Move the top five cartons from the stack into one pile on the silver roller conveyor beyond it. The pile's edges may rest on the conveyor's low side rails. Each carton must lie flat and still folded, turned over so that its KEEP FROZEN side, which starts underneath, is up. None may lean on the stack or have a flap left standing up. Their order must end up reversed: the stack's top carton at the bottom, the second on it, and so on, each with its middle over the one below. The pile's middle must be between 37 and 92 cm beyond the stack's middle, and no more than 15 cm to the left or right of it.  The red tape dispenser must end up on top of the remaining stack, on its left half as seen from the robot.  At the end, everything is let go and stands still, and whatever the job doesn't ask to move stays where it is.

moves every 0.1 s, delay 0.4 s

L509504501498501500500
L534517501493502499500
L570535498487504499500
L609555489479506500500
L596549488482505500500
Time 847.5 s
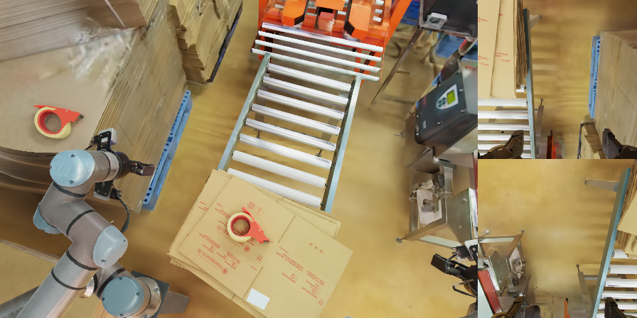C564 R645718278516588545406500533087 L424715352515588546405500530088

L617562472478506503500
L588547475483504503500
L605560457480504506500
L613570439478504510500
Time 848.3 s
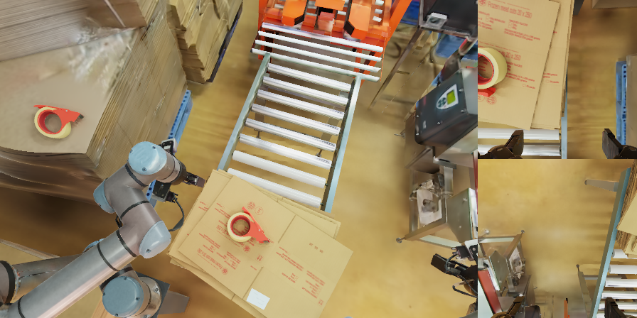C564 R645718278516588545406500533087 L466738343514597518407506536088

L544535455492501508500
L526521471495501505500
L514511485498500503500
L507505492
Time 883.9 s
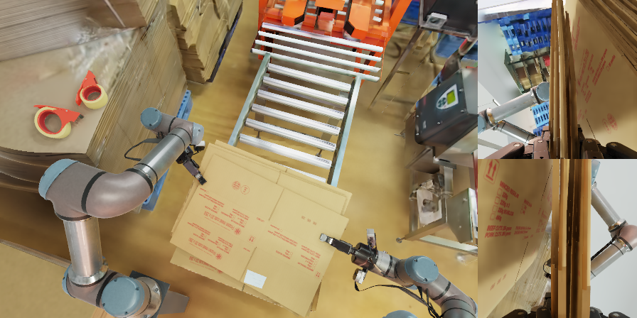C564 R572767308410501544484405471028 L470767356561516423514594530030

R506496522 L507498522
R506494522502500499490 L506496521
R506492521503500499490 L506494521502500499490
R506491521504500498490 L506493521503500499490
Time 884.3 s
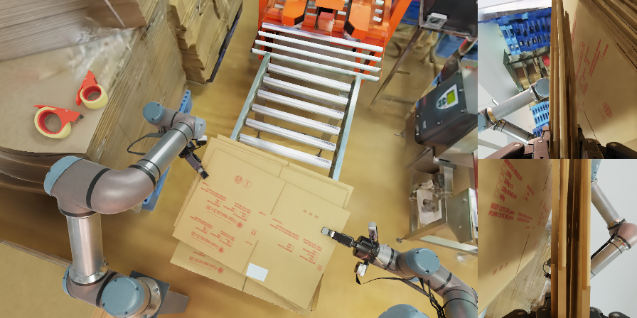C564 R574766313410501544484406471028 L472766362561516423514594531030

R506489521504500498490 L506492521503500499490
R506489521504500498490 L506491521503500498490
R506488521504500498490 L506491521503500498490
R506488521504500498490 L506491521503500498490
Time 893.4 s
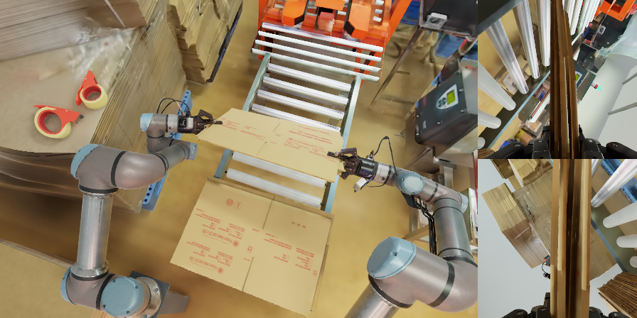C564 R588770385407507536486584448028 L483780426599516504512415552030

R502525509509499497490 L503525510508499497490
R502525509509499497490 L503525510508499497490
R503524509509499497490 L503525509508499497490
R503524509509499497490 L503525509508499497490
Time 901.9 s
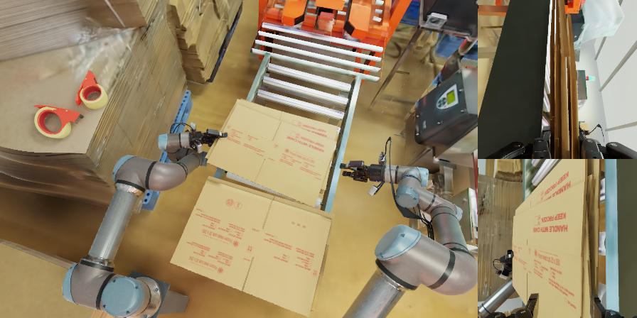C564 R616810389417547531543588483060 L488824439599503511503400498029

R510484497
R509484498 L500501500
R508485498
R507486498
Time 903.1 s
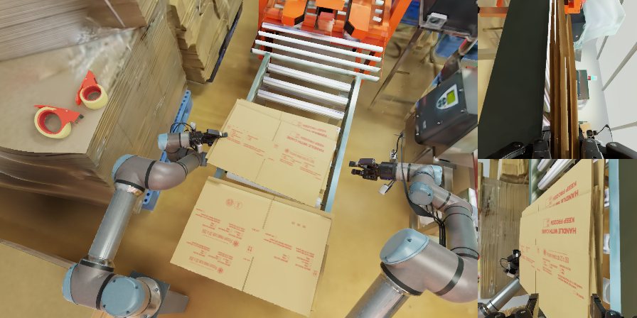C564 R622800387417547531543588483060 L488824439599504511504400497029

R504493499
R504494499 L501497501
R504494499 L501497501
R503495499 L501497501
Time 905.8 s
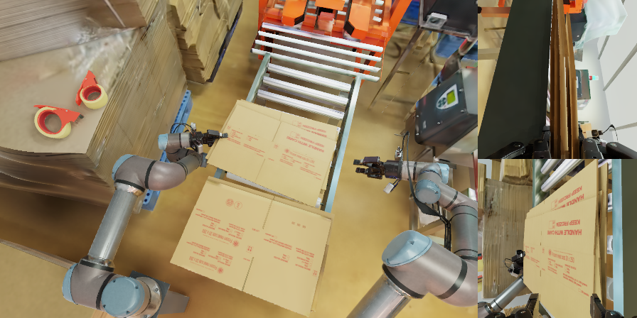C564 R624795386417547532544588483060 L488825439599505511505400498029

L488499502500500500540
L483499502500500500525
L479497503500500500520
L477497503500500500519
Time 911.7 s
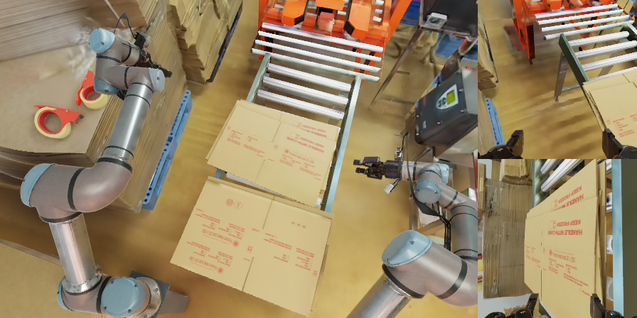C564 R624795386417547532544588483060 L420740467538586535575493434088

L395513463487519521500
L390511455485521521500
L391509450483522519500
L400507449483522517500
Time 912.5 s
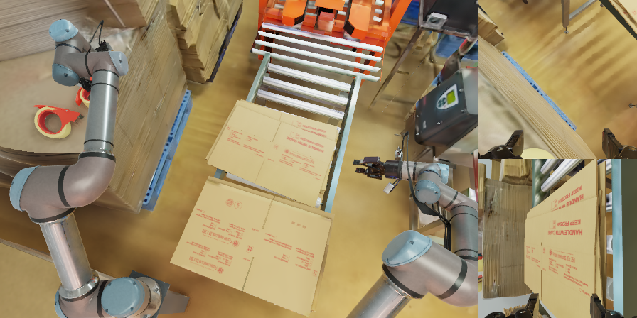C564 R624795386417547532544588483060 L367747453508599511550505414088

L487502492497503502500
L493502496
L496502498
L497502499
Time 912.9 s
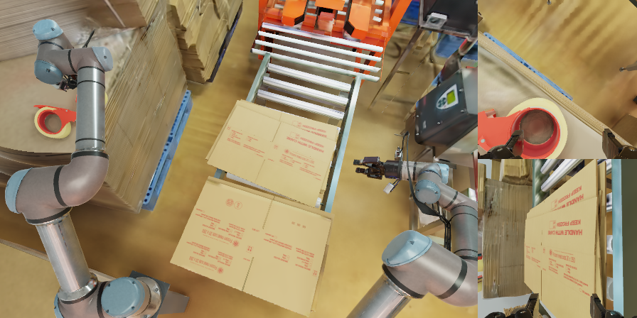C564 R624795386417547532544588483060 L352748445501600501539501408088

L498502500
hold
hold
hold
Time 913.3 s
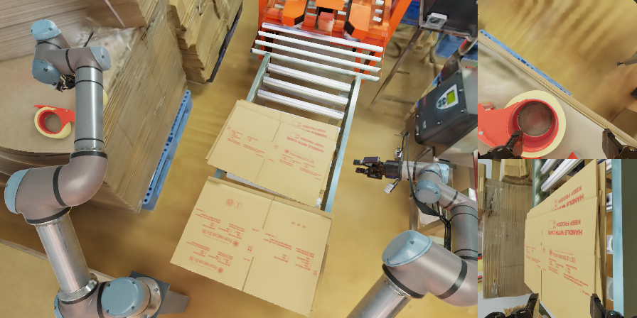C564 R624795386417547532544588483060 L351748444500600500538500408088

hold
hold
hold
L501510501
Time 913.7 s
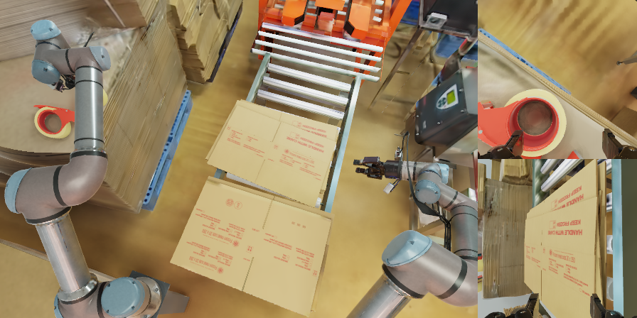C564 R624795386417547532544588483060 L350748444500600500538500408088

L501533502
L501556501
L501561500
L501547499
L501531499
L501516499
L501506499
hold
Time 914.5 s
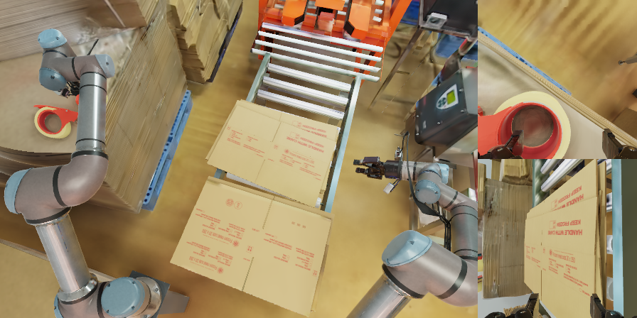C564 R624795386417547532544588483060 L350761445500600500538500408088

hold
hold
hold
hold
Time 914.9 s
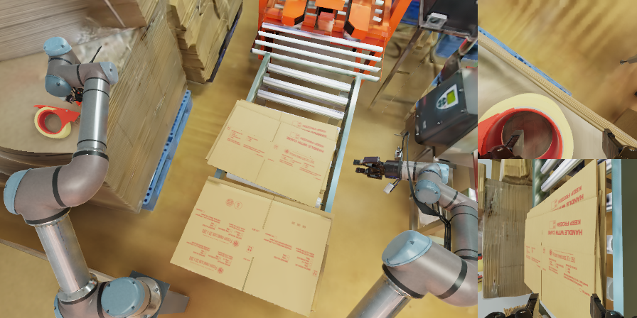C564 R624795386417547532544588483060 L350766444500600500538500408088

hold
hold
L500500500500500500460
L500500500500500500460
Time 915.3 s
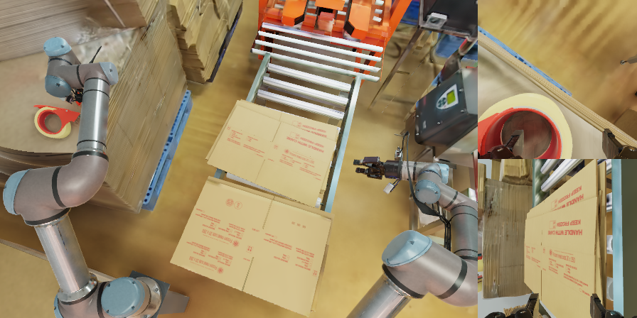C564 R624795386417547532544588483060 L351765444500600500538500408088

L500500500500500500460
L500499500
L500499500500500500460
L500499500500500500460
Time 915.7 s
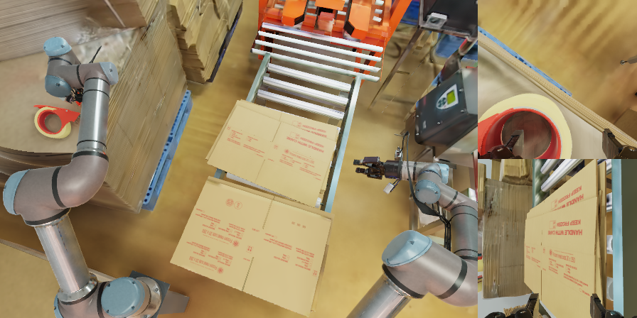C564 R624795386417547532544588483060 L351765444500600500538500408088

L500498500500500500460
L500498500500500500460
L500498500500500500460
L500498500500500500468
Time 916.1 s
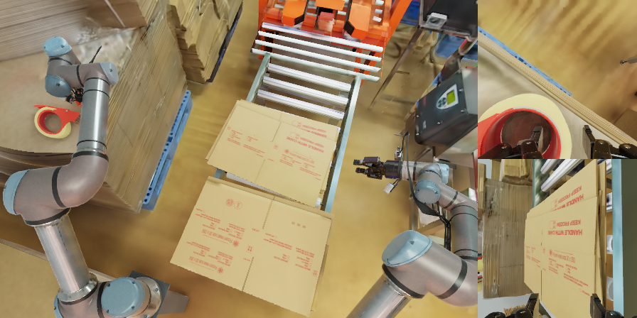C564 R624795386417547532544588483060 L351765444500600500538500408048

L500499500500500500480
L500499500500500500480
L500489500500500500480
L500479500
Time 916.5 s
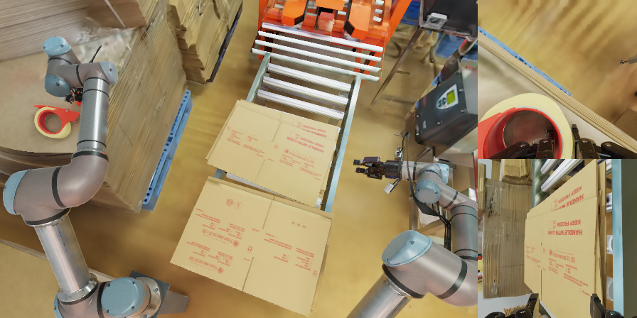C564 R624795386417547532544588483060 L351764444500600500538500408021

L500457500
L500439501
L500448501
L500464500
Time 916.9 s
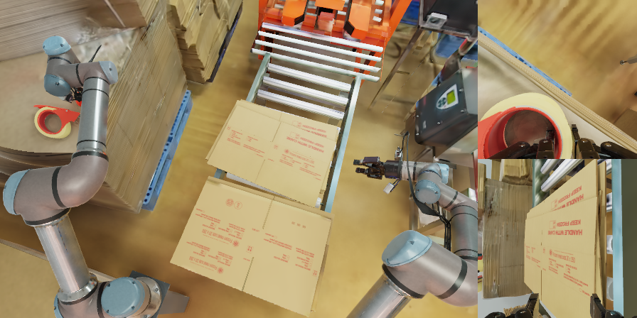C564 R624795386417547532544588483060 L351763444500600500538500408020

L500480500
L500491500
L499497500
L499500501
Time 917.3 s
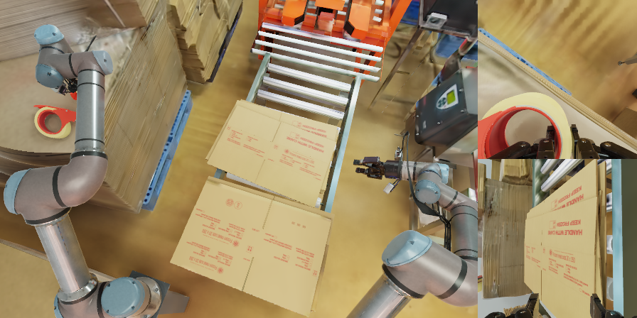C564 R624795386417547532544588483060 L351750444500600500538500408020

L499502501
L499503501
L499502500
hold
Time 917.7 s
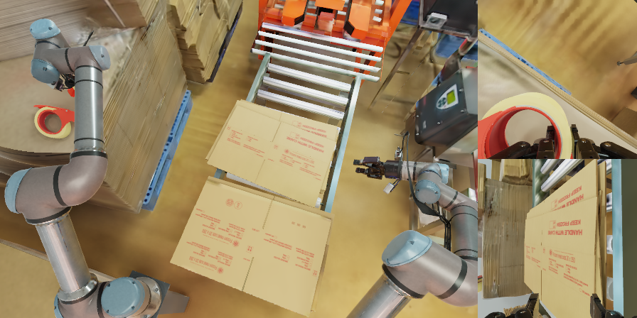C564 R624795386417547532544588483060 L351747444500600500538500408020

hold
hold
L505501500
L518500501500502500490
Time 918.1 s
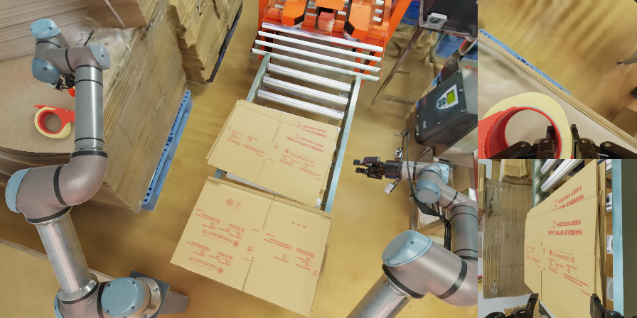C564 R624795386417547532544588483060 L351747444500600500538500408020

L540499501500505500490
L568496500500509500490
L596495497500513500490
L621496490500516500490
L601496490501513500490
L616498480501516500490
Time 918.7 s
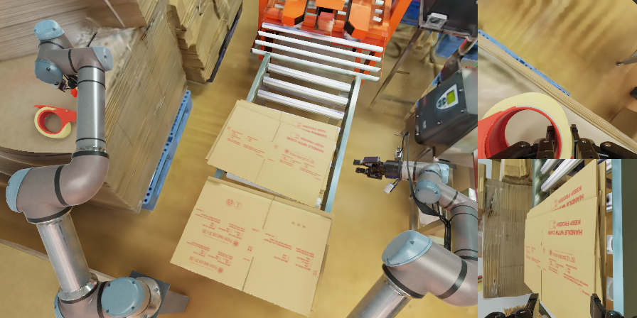C564 R624795386417547532544588483060 L356749444500600499536500407020

L631501468501518500490
L607501471500515500490
L624504456500519500490
L635508439500521500490
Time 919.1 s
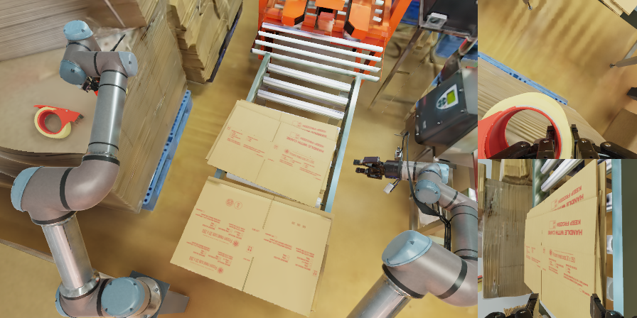C564 R624795386417547532544588483060 L382748442500600499525500403020

L609507447500518500490
L620512429501521500490
L587509445501515499490
L599515425501519499490
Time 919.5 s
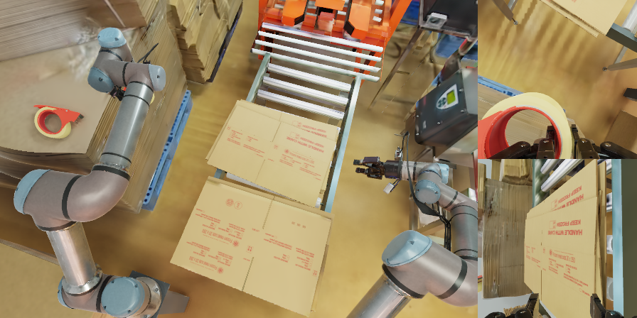C564 R624795386417547532544588483060 L411750433500600499510499401020

L605521404500522499490
L585518418500519500490
L588524399500522500490
L583531384500524500490
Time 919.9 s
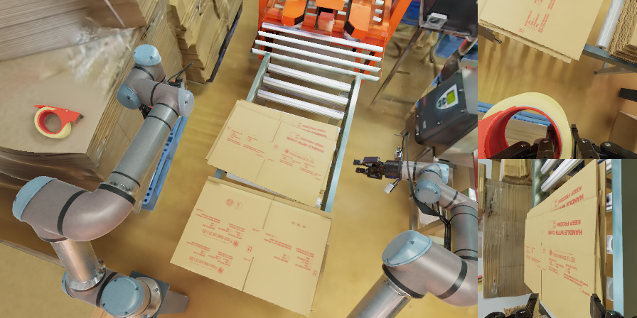C564 R624795386417547532544588483060 L436753417500600500494500400020

L563525405500519500490
L559532392500521500490
L549537384500523500490
L536531407500518500490
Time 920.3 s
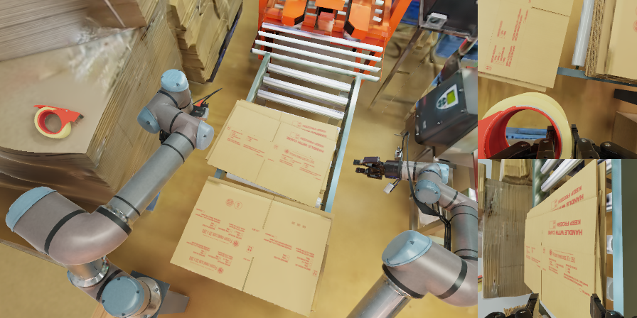C564 R624795386417547532544588483060 L458758394500600500477499403020

L529536399501520500490
L520540397501520499490
L513545393501522499490
L505547395500522499490
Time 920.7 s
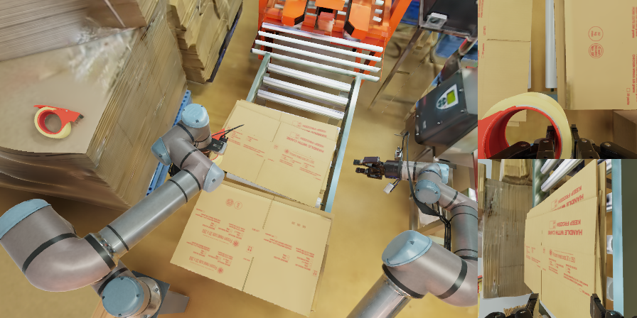C564 R624795386417547532544588483060 L472766368499600499459499409020

L498546405500520500490
L494541419500518500490
L492534436500514500490
L493525454500510500490
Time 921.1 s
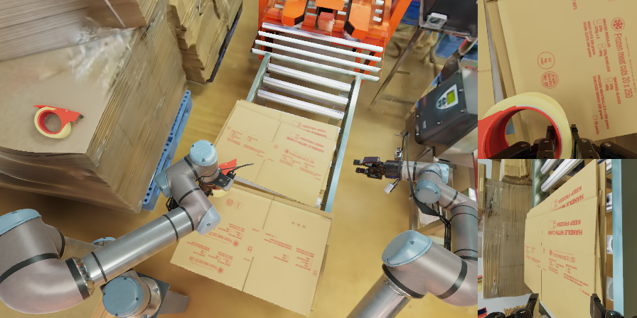C564 R624795386417547532544588483060 L476776343500600500445500417020

L495516471500507500490
L497509483500504500490
L498504491
L500501496
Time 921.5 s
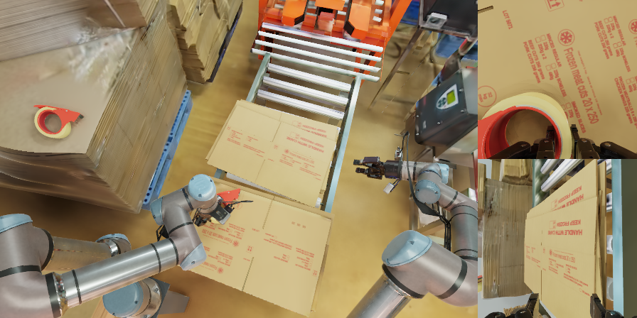C564 R624795386417547532544588483060 L474786324500600500433500425020

L500500498
hold
hold
L500499499500500500540
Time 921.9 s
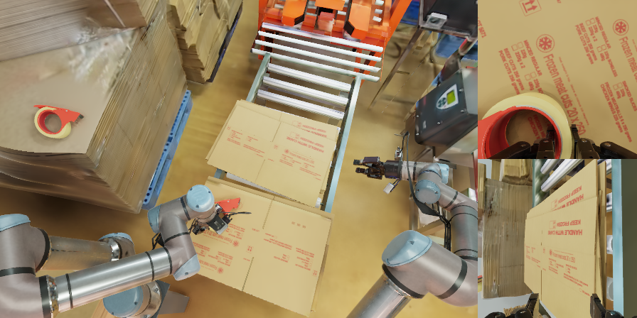C564 R624795386417547532544588483060 L473788321500600500431500428020

L500499499500500500540
L500498499500500500540
L500498499500500500540
L500492500500500500540
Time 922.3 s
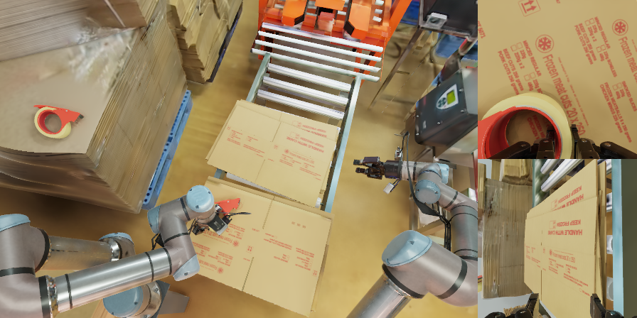C564 R624795386417547532544588483060 L473788321500600500431500428020

L500486500500500500540
L501463501500500500533
L501443501500500499529
L501426501500500499527
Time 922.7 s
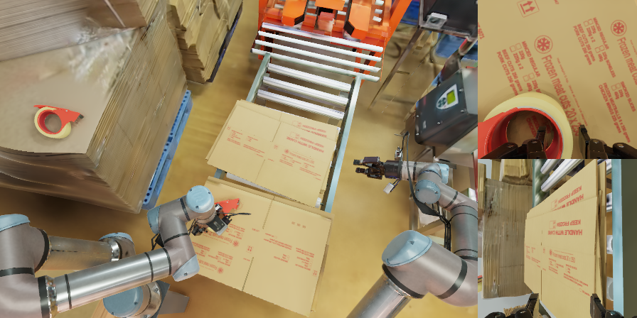C564 R624795386417547532544588483060 L473788320500600500431500428047

L501416501500500499519
L500410501
L499408501
L499429501
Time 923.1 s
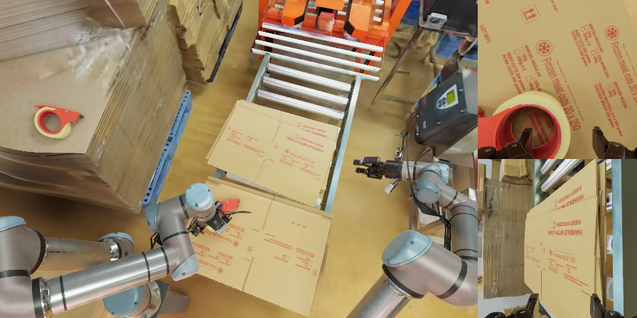C564 R624795386417547532544588483060 L473779320500600500431500428084

L499451500
L499472500
L499485501
L500492501
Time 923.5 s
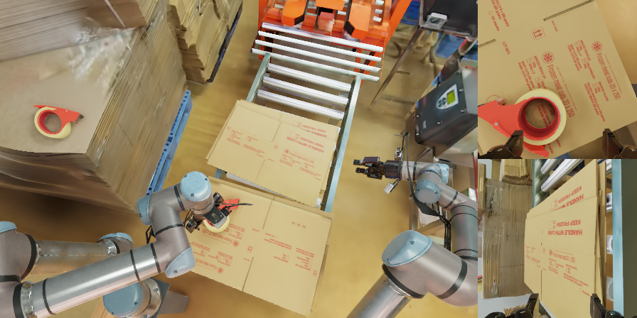C564 R624795386417547532544588483060 L473758320500600500431500428088

L500496501
L500498501
hold
hold
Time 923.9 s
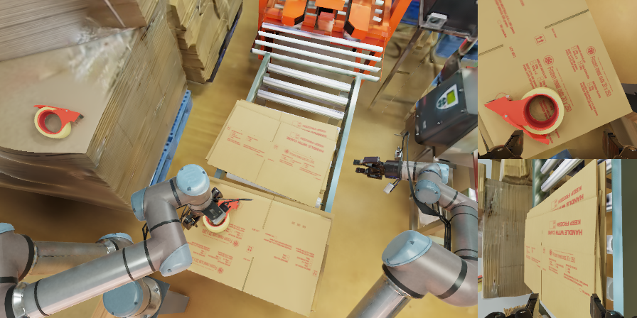C564 R624795386417547532544588483060 L473751320500600500431500428088

hold
hold
hold
hold
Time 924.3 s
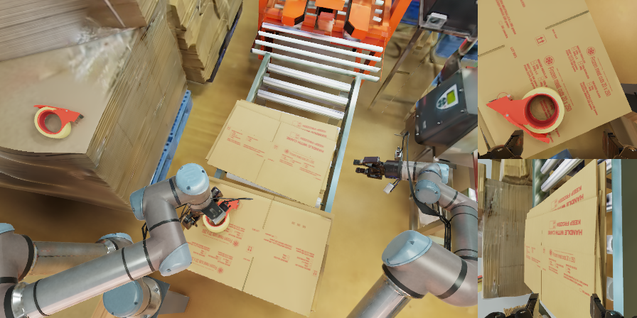C564 R624795386417547532544588483060 L473750320500600500431500428088

hold
hold
hold
hold
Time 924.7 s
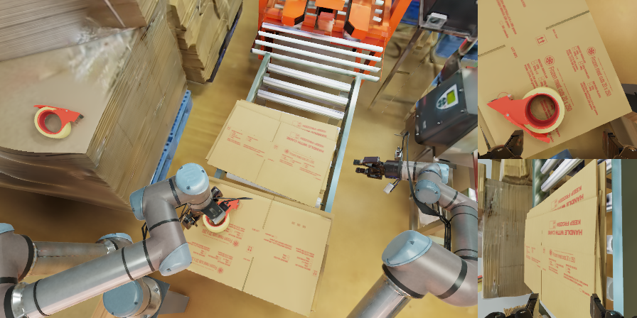C564 R624795386417547532544588483060 L473750320500600500431500428088

hold
hold
hold
hold
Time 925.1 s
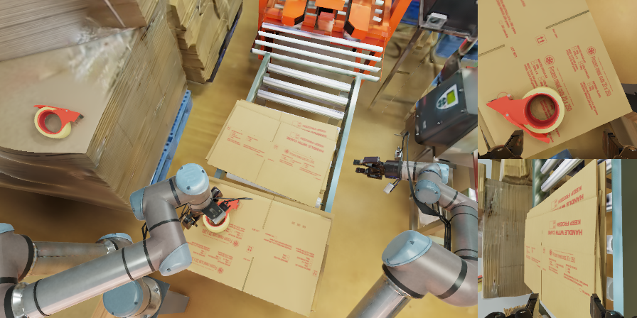C564 R624795386417547532544588483060 L473751320500600500431500428088

done
